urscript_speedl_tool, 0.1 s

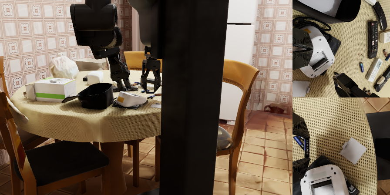R 22 387 1436, -4 99 -12, -92 -8 -38, 44. L -97 352 1328, 15 77 62, 97 -23 4, 0. Camera 435, 0 28 96, 100 0 0

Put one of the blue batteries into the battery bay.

speedl(in_tool([0.035, 0.083, -0.048, -0.31, 0.25, 1.18]), a=5) # right
rq_move(169) # right
speedl(in_tool([0.000, 0.000, 0.000, 0.00, 0.00, 0.00]), a=5) # left
rq_move(255) # left
